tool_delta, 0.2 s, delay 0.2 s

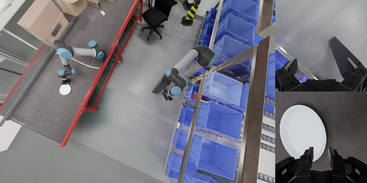R -1136 1403 403, -35 89 -29, 67 46 58, 28. L 341 1050 160, 3 100 1, -45 0 89, 85. Camera 1514, 0 98 19, 100 0 0

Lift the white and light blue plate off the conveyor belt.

R503498514500500500500 L500500500
